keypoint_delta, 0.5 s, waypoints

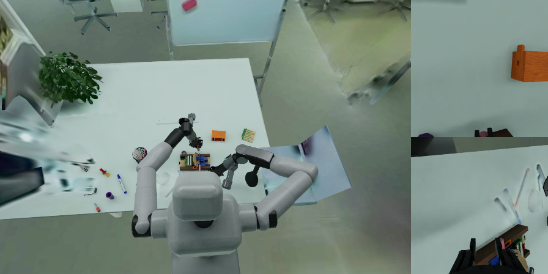R 33 1263 498, -60 79 -9, -79 -58 17, 31. L -45 1290 703, 26 96 3, 96 -26 -1, 13. Camera 1345, 0 86 52, 100 0 0

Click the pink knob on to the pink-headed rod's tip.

R474508532479492520480475503 L506512499488504494513498493
